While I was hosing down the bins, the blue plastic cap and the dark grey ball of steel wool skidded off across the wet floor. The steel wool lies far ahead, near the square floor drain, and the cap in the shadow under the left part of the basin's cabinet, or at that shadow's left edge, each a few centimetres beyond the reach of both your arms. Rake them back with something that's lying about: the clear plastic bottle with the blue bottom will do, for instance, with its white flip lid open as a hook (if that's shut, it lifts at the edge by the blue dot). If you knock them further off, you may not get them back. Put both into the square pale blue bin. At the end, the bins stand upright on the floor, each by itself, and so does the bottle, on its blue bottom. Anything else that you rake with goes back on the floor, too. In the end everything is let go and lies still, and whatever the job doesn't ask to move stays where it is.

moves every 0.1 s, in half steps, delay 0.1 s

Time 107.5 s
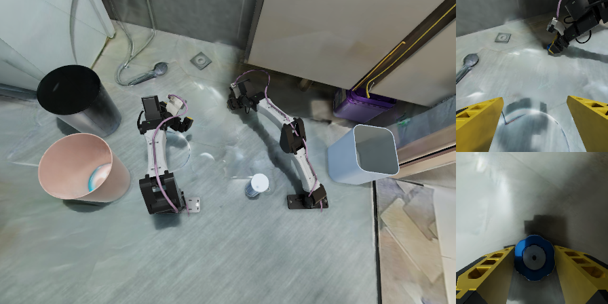C569 R533754422469581549584499555055 L470711375543564563583499445094

R542384468515524513490
R548386468517530515490
R533406484517524515490
R533414482517526513490
R539422476515530513490
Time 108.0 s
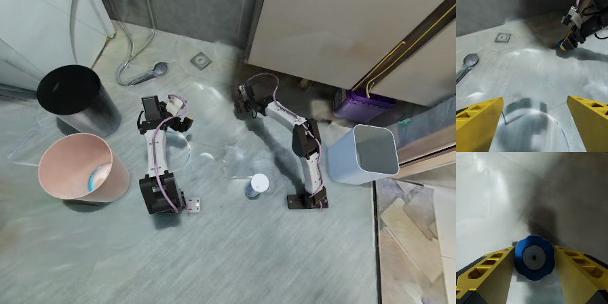C569 R544746412475581554591500542055 L470711375543564563583499445094

R546430468512530511490
R548418466513530513490
R550410468517532515490
R556414461515534515490
R560414461513534515490
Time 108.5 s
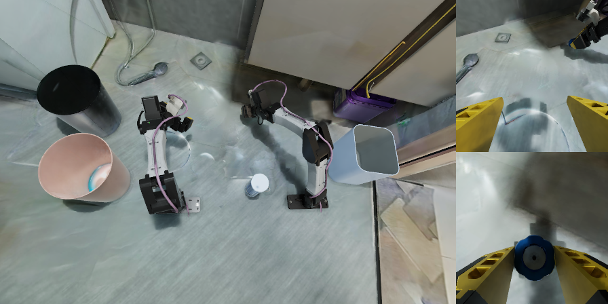C569 R555741401483581557597503525055 L470711375543564563583499445094

R562416461513534513490
R566420459511534513490
R551432474512528511490
R553434473510528508490
R562436467508528508490
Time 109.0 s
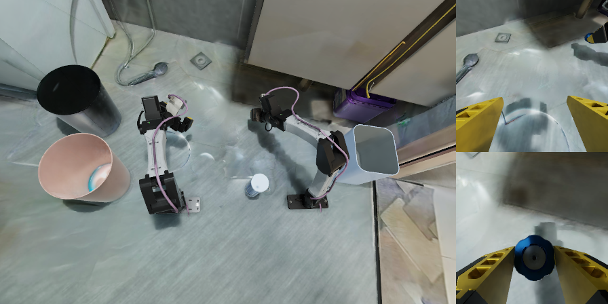C569 R563734394487579560599507512055 L470711375543564563583499445094

R578438454506530508490
R566440467506526506490
R564436467506526506490
R566440463504526506490
R579442450502528506490
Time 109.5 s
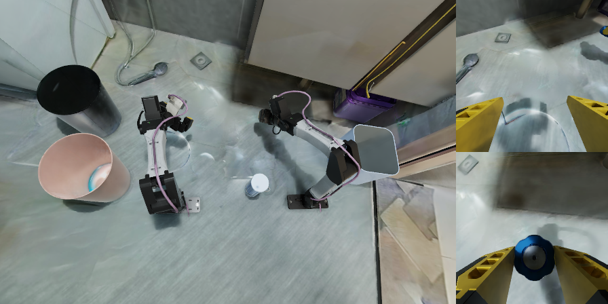C569 R573728387493579561599511498055 L470711375543564563583499445094

R566446461502524504490
R566442463502524504490
R568446459500524504490
R581444450498526504490
R566450457500520504490
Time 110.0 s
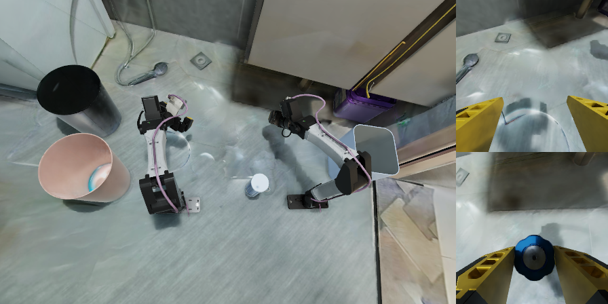C569 R586719379499580560597515483055 L470711375543564563583499445094

R566450455500520504490
R568454451498520504490
R577450444496522504490
R560454453498518504490
R558454453496516504490
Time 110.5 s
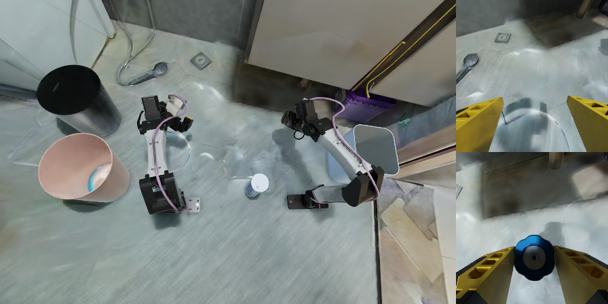C569 R598712372504581559594516471055 L470711375543564563583499445094

R560452451496516506490
R571440447496518508490
R554438457500514508490
R550436456500514508490
R552442452498514506490
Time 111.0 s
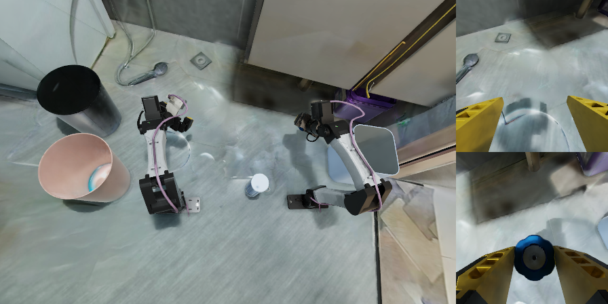C569 R609705366508584554590517460055 L470711375543564563583499445094

R563440445496516508490
R552446452498512506490
R550444450498510506490
R553446446496508506490
R559442441494510506490
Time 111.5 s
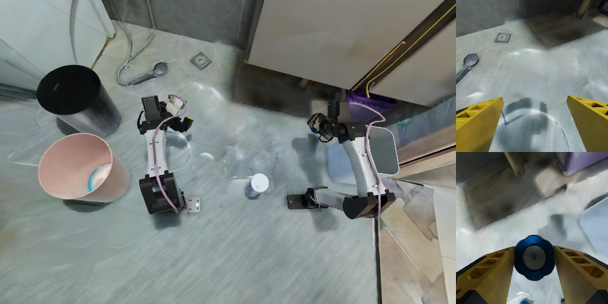C569 R620698361510586550585519450055 L470711375543564563583499445094

R547450448496508504490
R543450446496506504490
R547454442494506506490
R561446439494510506490
R540458450496506504490
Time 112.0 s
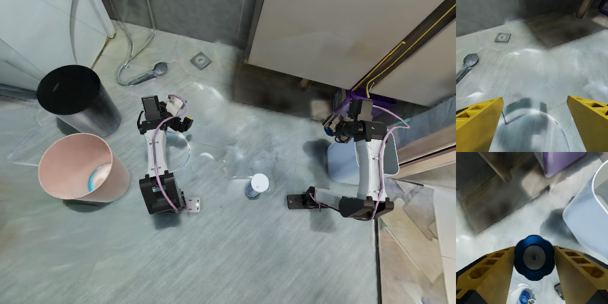C569 R633690354513588545577520439055 L470711375543564563583499445094

R538468452494508502490
R544476452492514504490
R550476458494516502490
R558478461498526502490
R562484463500532500490
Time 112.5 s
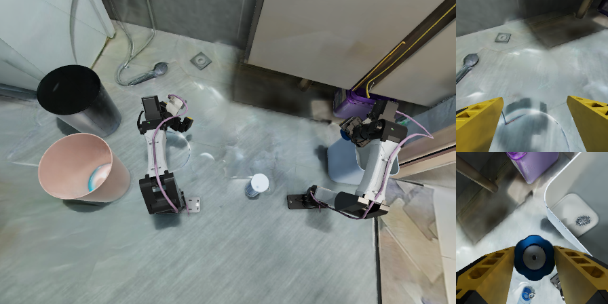C569 R644686348517590540567519429055 L470711375543564563583499445094

R572484463502540500490
R580484466504546498490
R582482468504548498490
R584482468504550496490
R584480470504550496490
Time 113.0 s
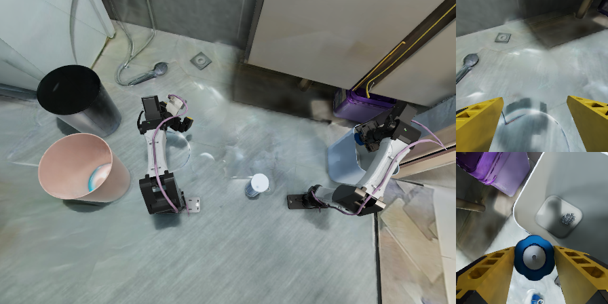C569 R661686342525591532543519412055 L470711375543564563583499445094

R573480471504546494490
R557478477506538494490
R547476480506532492490
R541476482504528492490
R539476484504524492490
